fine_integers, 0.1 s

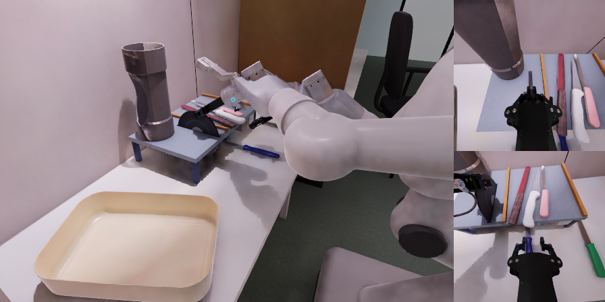R 548 -114 114, 76 -7 -65, -11 -99 -3, 38. L 711 11 167, 82 -4 -58, -5 -100 0, 6. Camera 257 703 541, 38 -76 -54, -89 -45 0
54759,-11402,11430,28248,-1793,13060,3822,71114,1102,16691,27726,-684,14363,611

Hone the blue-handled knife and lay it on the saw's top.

53033,-10674,9192,28467,-1354,12801,3882,71104,1096,16679,27730,-670,14351,0
